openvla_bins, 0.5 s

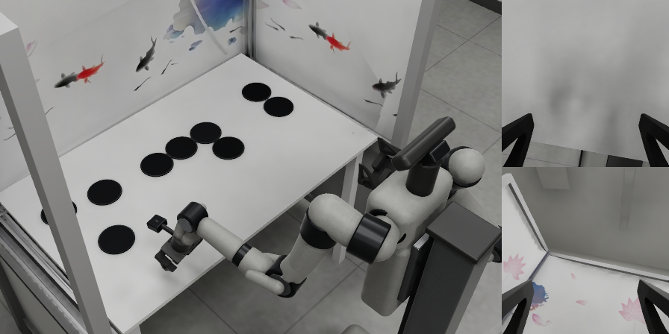R 323 -36 1716, -50 -61 -62, 59 -76 27, 89. L -216 258 1847, -27 52 81, 57 -59 57, 89. Base. Camera 1573, 0 -69 -72

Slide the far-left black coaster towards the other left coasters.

128 128 128 128 128 128 252 128 128 128 128 128 128 253 148 129 129
